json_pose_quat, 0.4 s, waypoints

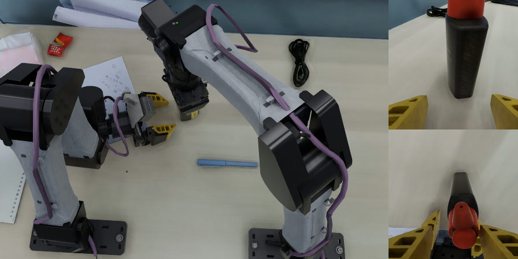R 300 18 114, 3 2 -100, -89 -45 -4, 42. L 280 63 27, 33 -92 -22, -94 -34 5, 57. Camera 14 -15 796, 29 2 -96, 5 -100 0
{"right": {"position": [0.300, 0.018, 0.114], "rotation": [0.015, -0.851, 0.525, -0.009], "gripper": 0.042}, "left": {"position": [0.280, 0.063, 0.027], "rotation": [0.374, 0.648, -0.433, 0.502], "gripper": 0.057}}

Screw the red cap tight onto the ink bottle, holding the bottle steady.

{"right": {"position": [0.297, 0.014, 0.131], "rotation": [0.010, -0.851, 0.525, -0.003], "gripper": 0.043}, "left": {"position": [0.271, 0.081, 0.052], "rotation": [0.382, 0.624, -0.450, 0.512]}}
